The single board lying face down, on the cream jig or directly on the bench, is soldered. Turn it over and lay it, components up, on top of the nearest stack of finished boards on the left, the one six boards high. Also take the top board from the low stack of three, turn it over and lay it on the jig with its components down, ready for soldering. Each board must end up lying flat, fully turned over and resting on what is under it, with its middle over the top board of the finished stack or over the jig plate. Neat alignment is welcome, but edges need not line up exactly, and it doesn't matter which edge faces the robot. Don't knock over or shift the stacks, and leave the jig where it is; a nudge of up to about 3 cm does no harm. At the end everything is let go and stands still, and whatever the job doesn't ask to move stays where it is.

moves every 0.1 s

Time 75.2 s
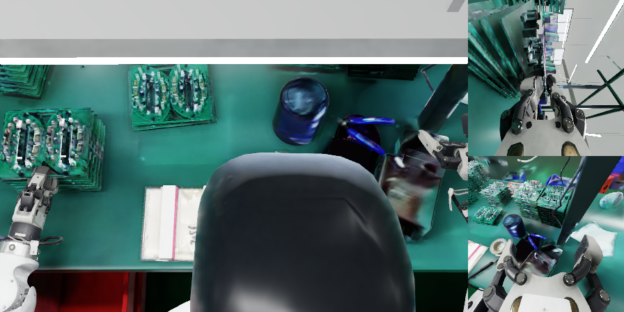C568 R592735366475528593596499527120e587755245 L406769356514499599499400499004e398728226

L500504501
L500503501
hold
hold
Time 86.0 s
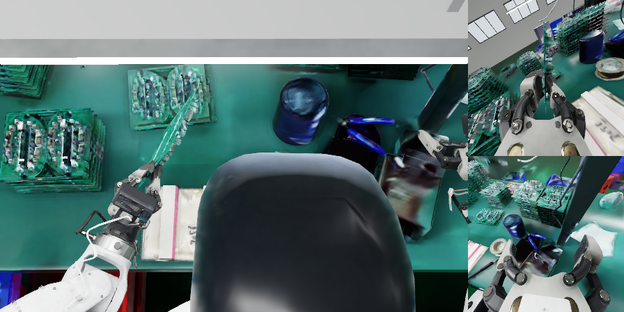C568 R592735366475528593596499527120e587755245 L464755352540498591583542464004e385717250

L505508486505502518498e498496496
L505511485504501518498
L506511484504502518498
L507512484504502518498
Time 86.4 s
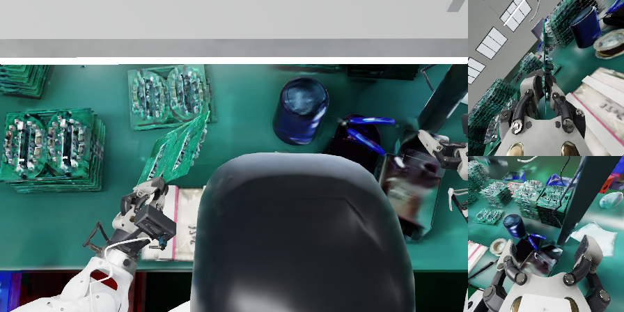C568 R592735366475528593596499527120e587755245 L466760345543504590567565465004e384716249

L507512484505501518498
L508514483505500518498e504507490
L508515482504500518498e506510487
L507518481504499518498
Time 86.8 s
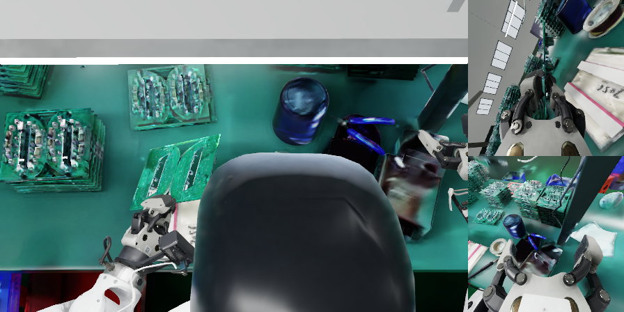C568 R592735366475528593596499527120e587755245 L469766338541510590545584470004e386718246

L507518482505499518498
L509521480504499518498
L509522479503499518498
L509523478503498517498
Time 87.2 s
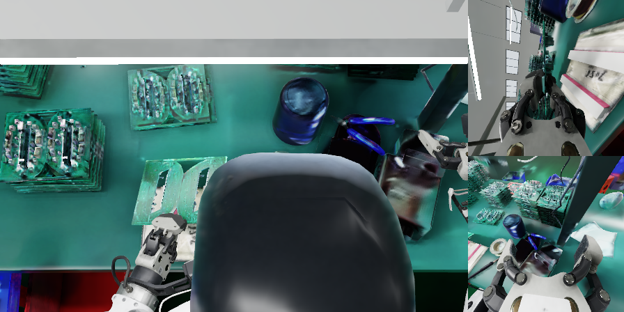C568 R592735366475528593596499527120e587755245 L473773331537515592520595477004e389723243

L508523479503498517498
L505516486501498510498
L504512488501498508498
L504512489502498509498
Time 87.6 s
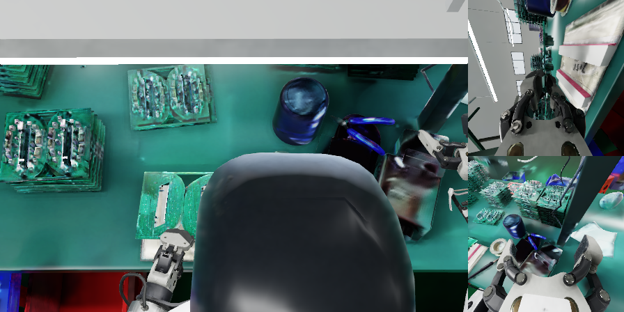C568 R592735366475528593596499527120e587755245 L475779325531518593503598480004e393727239

L505514487501499508498
L503511490501499507498
L502508493501499505498
L501507497
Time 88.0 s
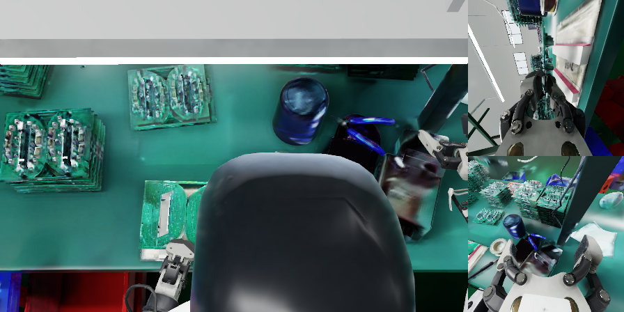C568 R592735366475528593596499527120e587755245 L476783322529519594495598482004e396730238

L501508499
L500507500
L501506500e501502508
L500505500e500502510
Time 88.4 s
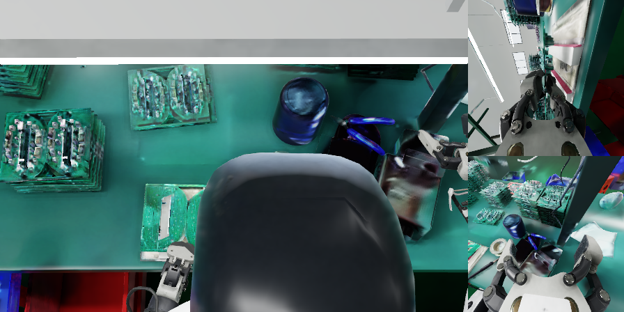C568 R592735366475528593596499527120e587755245 L476786321528519594495598481004e397731238

L500505501
L500504501
hold
hold
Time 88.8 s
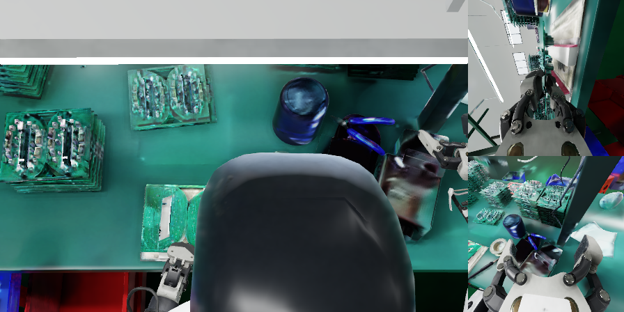C568 R592735366475528593596499527120e587755245 L476788321528519594495598482004e397732240

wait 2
L500503500
L500507500
L500508500497500501514
L500507500494500502508
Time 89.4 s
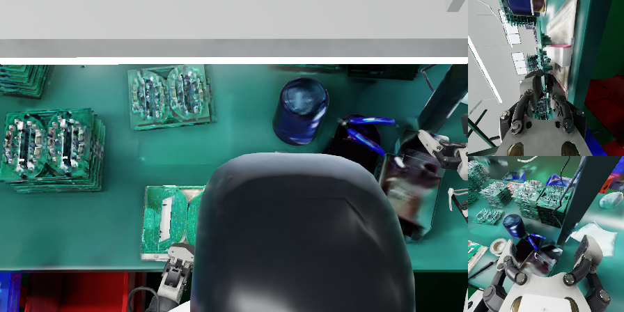C568 R592735366475528593596499527120e587755245 L476790321528522593494597479009e397732240

L500505500493500503512
L500505500492500503507e494495510
L500505501491500502511e494495510
L501504501492501503507
